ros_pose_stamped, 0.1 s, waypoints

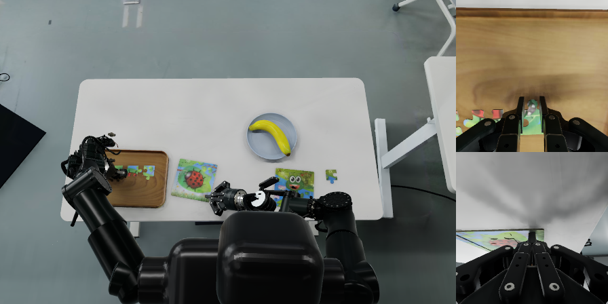R 278 109 18, 18 71 -68, -97 24 0, 0. L 336 466 24, 0 0 -100, -1 100 0, 21. Camera 20 29 1296, 32 1 -95, 3 -100 0
right_pose: {position: {x: 0.2777, y: 0.1087, z: 0.0178}, orientation: {x: -0.565, y: 0.722, z: 0.245, w: 0.316}}
right_gripper: {position: 0.0000}
left_pose: {position: {x: 0.3358, y: 0.4659, z: 0.0241}, orientation: {x: 0.006, y: -1.000, z: 0.002, w: 0.000}}
left_gripper: {position: 0.0210}

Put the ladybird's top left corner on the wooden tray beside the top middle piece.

right_pose: {position: {x: 0.2759, y: 0.1027, z: 0.0098}, orientation: {x: -0.560, y: 0.731, z: 0.237, w: 0.310}}
left_pose: {position: {x: 0.3360, y: 0.4576, z: 0.0431}, orientation: {x: 0.000, y: -1.000, z: 0.002, w: -0.003}}
left_gripper: {position: 0.0237}
